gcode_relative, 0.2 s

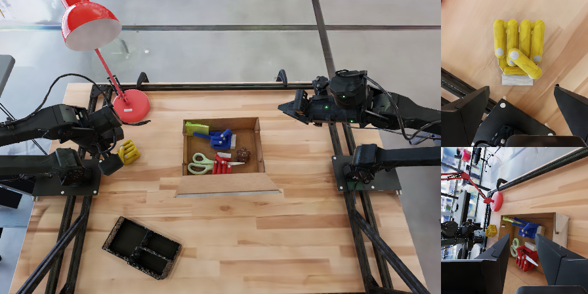R 124 -188 232, 38 75 -54, 13 -63 -77, 29. L 60 351 74, 5 -7 -100, -82 -58 0, 72. Camera -253 8 834, 40 -2 -92, -2 -100 1

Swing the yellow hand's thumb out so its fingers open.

T1 G91 G1 X0.0 Y0.0 Z0.0 A0.0 B0.0 C0.0 S28.5
T2 G91 G1 X-0.3 Y-0.2 Z0.0 A0.0 B0.0 C0.0 S73.1
